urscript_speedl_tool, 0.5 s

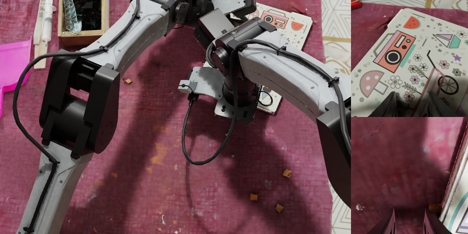R 66 827 333, 1 100 -1, 30 1 95, 29. L 86 816 512, 81 58 8, 9 1 -100, 30. Camera 840, -6 93 37, 100 6 0

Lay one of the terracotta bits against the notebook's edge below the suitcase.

speedl(in_tool([-0.032, -0.034, -0.039, -0.02, 0.02, -0.02]), a=5) # right
rq_move(164) # right
speedl(in_tool([0.000, 0.000, 0.000, 0.01, 0.00, 0.01]), a=5) # left
rq_move(180) # left
